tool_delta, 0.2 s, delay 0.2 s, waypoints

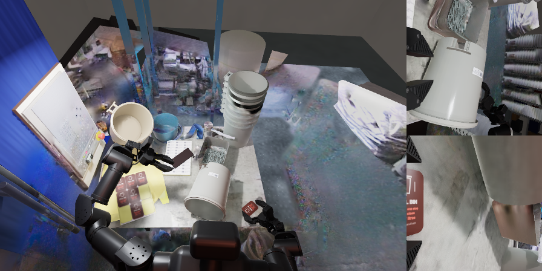R 303 1253 475, -51 52 68, 80 0 60, 108. L -155 976 589, 81 58 -3, 4 -11 -99, 36. Camera 1256, 2 77 64, 100 -2 0

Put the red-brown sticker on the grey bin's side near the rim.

R500500500500498500499 L500500499500500500501
